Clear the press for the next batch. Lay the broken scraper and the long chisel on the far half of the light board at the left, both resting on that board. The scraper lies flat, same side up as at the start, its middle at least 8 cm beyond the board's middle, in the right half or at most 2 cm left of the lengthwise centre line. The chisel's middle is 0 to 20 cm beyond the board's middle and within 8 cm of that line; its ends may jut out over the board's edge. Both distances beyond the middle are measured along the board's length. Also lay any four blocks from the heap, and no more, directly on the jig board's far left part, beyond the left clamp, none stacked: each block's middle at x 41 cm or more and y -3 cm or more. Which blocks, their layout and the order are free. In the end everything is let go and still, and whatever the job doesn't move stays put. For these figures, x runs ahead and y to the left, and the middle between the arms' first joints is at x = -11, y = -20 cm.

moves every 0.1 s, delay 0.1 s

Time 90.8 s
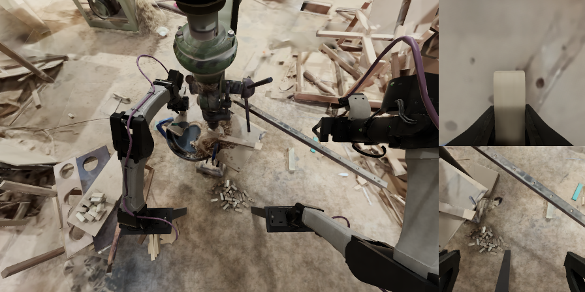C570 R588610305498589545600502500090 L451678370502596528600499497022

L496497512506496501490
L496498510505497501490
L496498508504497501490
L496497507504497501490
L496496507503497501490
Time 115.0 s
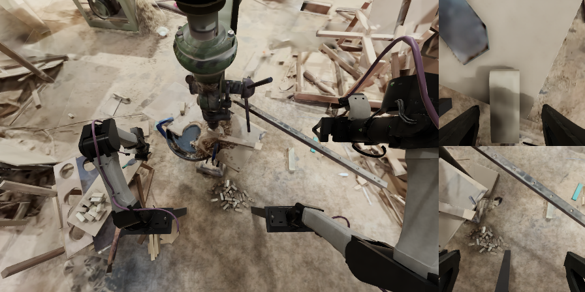C570 R588610305498589545600502500090 L379736322466594500499500600053

L497503496
L497502497
L498502496
L498502496
L498502496
L500502497
L501502498
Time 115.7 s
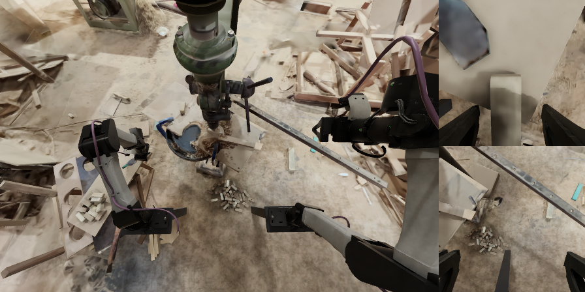C570 R588610305498589545600502500090 L377736321466594499499500600053

L502501499
L502501499
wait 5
L501500499500501500460
L501500499500501500460
L501500500500501500464
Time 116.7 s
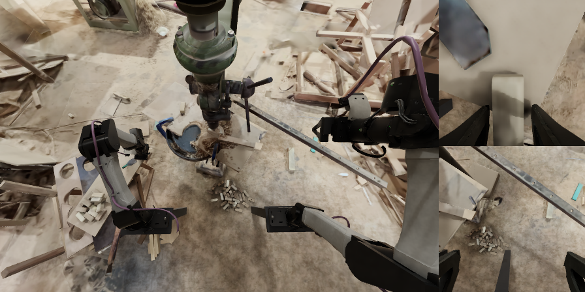C570 R588610305498589545600502500090 L378737321466594500499500600029

L500500501500500500478
L500500501500500500478
L500500500500500500478
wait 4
L498491504
L496482508
L496466509500503500490
L496450509500505500490
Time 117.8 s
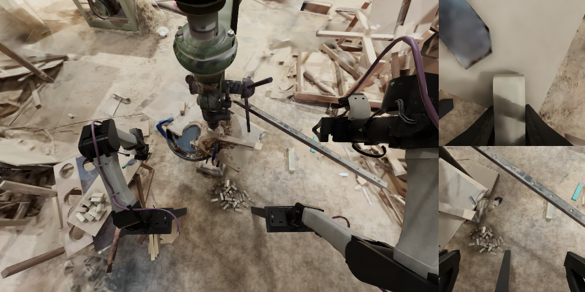C570 R588610305498589545600502500090 L378736320467594498500502600022

L495429514502512501490
L495417516503518501490
L499409519502525501490
L502407521501529500490
L507406523500532500490
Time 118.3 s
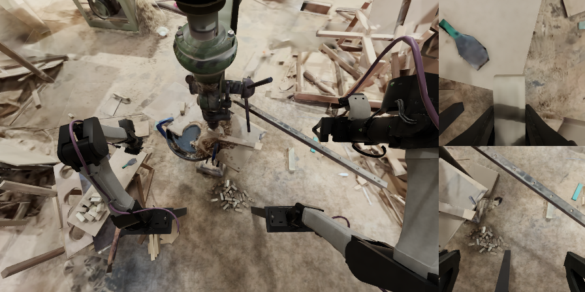C570 R588610305498589545600502500090 L378711325467594507518499598022

L512406524498535500490
L523409531498538500490
L533411539499540500490
L551425544499542500490
L562438545498543499490
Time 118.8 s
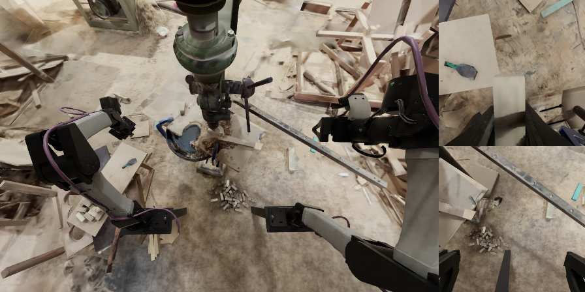C570 R588610305498589545600502500090 L383678338472594521558499582022

L571457546498541499490
L575471547498538499490
L576489545498535500490
L574500542496532500490
L567502537497529500490
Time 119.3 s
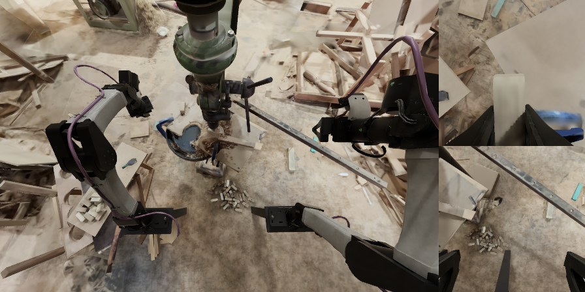C570 R588610305498589545600502500090 L412665358486594531590499543022

L560497538499526500490
L547501531501524499490
L539508525501523499490
L524517514500518499490
L515522509500514500490
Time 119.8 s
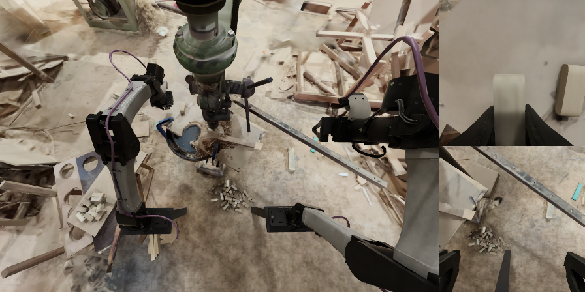C570 R588610305498589545600502500090 L433670370497595532599500511022

L507517508502509499490
L505512510504505499490
L504508509505503499490
L504507509505501499490
L503505508504501499490
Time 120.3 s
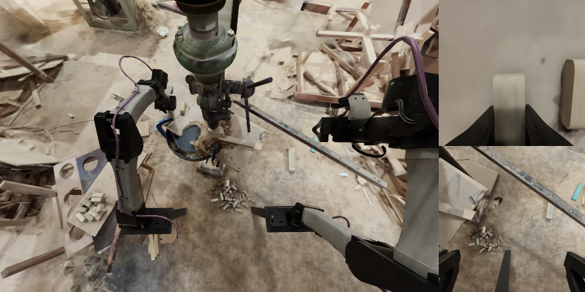C570 R588610305498589545600502500090 L435678370498595530600501502022

L504502509504501499490
L503500509504501499490
L503499507503500499490
L503498506503500499490
L503498506503500499490
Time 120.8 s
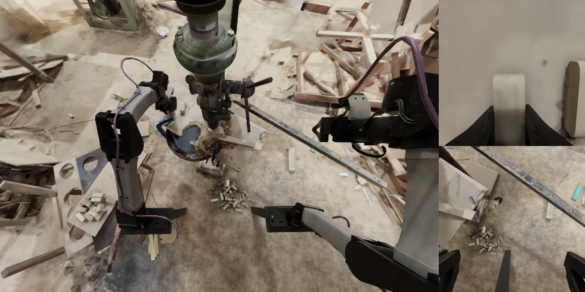C570 R588610305498589545600502500090 L435679371499595531600501501022

L503498506503500499490
L503499505
L503499503
L503500502
L502500500
